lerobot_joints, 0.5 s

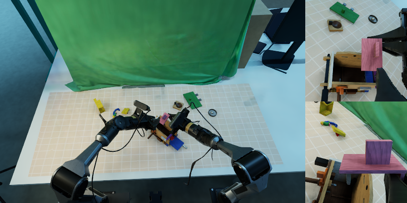R joints 27 92 -42 -32 -27 2, 371 -49 170, 69 62 -37, 72 -60 34, 4. L joints -30 82 -62 -49 36 41, 317 28 232, 39 -70 -59, -66 -66 35, 26. Camera -112 33 1027, 56 0 -83, -2 -100 -2
{"right_j1.pos": 27.0, "right_j2.pos": 92.4, "right_j3.pos": -42.5, "right_j4.pos": -32.2, "right_j5.pos": -26.8, "right_j6.pos": 2.1, "right_grip.pos": 4, "left_j1.pos": -30.5, "left_j2.pos": 82.3, "left_j3.pos": -62.5, "left_j4.pos": -49.3, "left_j5.pos": 35.6, "left_j6.pos": 40.9, "left_grip.pos": 26}

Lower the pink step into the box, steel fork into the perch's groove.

{"right_j1.pos": 28.2, "right_j2.pos": 91.4, "right_j3.pos": -41.3, "right_j4.pos": -34.1, "right_j5.pos": -30.4, "right_j6.pos": 3.8, "right_grip.pos": 0, "left_j1.pos": -30.5, "left_j2.pos": 82.3, "left_j3.pos": -62.5, "left_j4.pos": -49.3, "left_j5.pos": 35.6, "left_j6.pos": 40.9, "left_grip.pos": 27}
